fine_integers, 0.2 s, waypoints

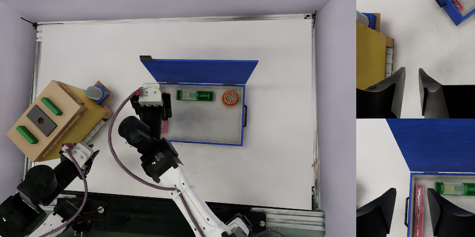R 433 -23 200, 89 8 -44, 3 -99 -11, 50. L 257 160 223, 66 -36 -66, -58 -80 -14, 21. Camera 327 -194 896, 5 13 -99, 4 -99 -13
43256,-2282,19953,-25754,553,-15928,5018,25710,15951,22286,25927,-9235,12234,2111

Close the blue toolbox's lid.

45255,-2211,26953,-24344,458,-18969,4998,25799,15917,22366,25908,-9371,12215,2081
